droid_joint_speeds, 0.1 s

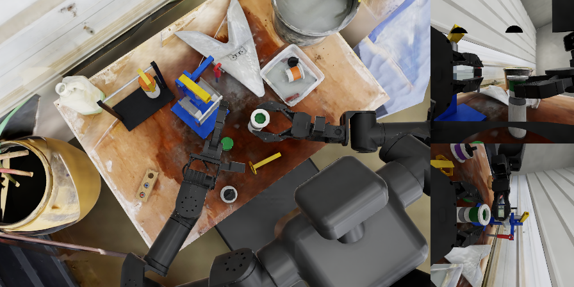R joints 29 -56 27 -135 -24 -7 -7, 329 -53 128, 70 69 -17, 70 -71 0, 75. L joints -30 65 -68 -129 -41 15 11, 418 10 169, 66 -75 0, -1 0 -100, 33. Camera 226 175 1210, 10 -7 -99, -57 -82 0

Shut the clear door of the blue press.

[0.00, 0.01, 0.00, 0.00, 0.01, -0.01, 0.00, 0.31, 0.00, 0.00, 0.00, 0.00, 0.00, 0.00, 0.00, 0.68]
